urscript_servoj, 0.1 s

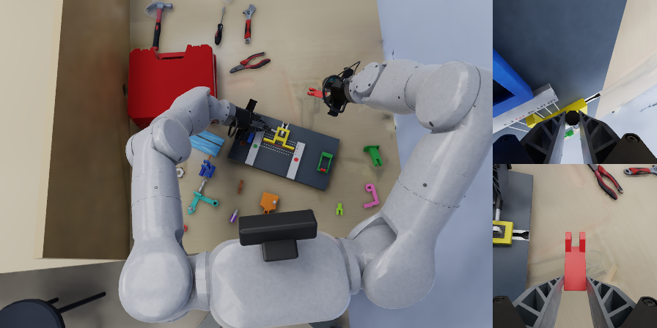R joints 42 -70 -95 -98 98 -12 14, 496 -247 177, 43 26 -86, 85 -44 29, 19. L joints 10 -85 60 -43 119 49 28, 458 -68 50, -12 -78 -61, 77 -46 44, 11. Camera 22 50 1057, 30 -3 -95, -10 -99 0
servoj([0.7360, -1.2145, -1.6640, -1.7068, 1.7162, -0.2125, 0.2509]) # right
rq_move(196) # right
servoj([0.1774, -1.4863, 1.0409, -0.7587, 2.0769, 0.8596, 0.4827]) # left
rq_move(220) # left

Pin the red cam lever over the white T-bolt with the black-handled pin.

servoj([0.7943, -1.3102, -1.6708, -1.7618, 1.6321, -0.1965, 0.2185]) # right
rq_move(255) # right
rq_move(255) # left
